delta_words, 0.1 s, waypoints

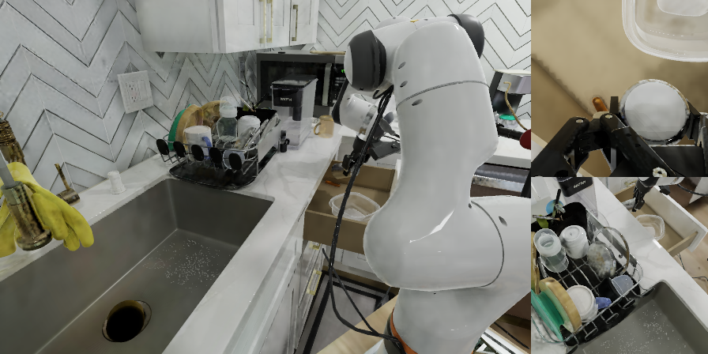R 342 493 995, -15 96 25, -83 1 -56, 58. Camera 426, 0 46 89, 100 0 0

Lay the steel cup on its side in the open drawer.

R left 15 down 38 away 27 tipaway 5 ccw 6 tipleft 5 close 40
